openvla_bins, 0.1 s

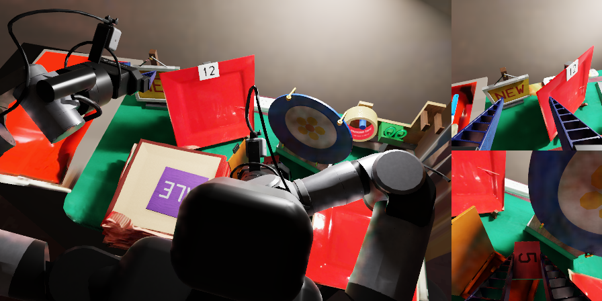R 116 34 879, 25 -38 89, 95 -9 -30, 39. L -200 -192 800, 37 -44 82, 91 34 -23, 69. Camera 843, 0 -56 -83

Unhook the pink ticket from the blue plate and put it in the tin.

129 133 129 126 128 143 1 128 128 128 128 128 128 172
